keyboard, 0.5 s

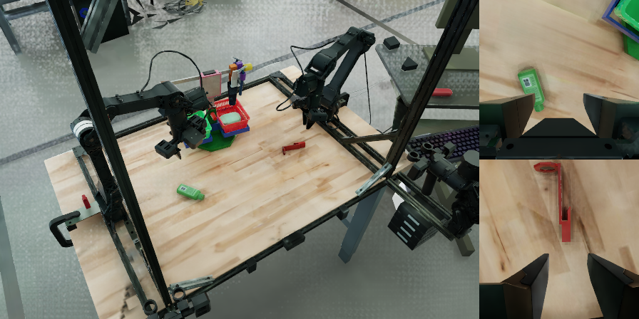R 256 935 1028, -11 96 -27, -19 24 95, 30. L -184 886 844, 6 100 2, 63 -6 78, 57. Camera 1036, 0 74 67, 100 0 0

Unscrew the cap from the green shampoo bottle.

L> a2 f49 s34 k5 q6 l5
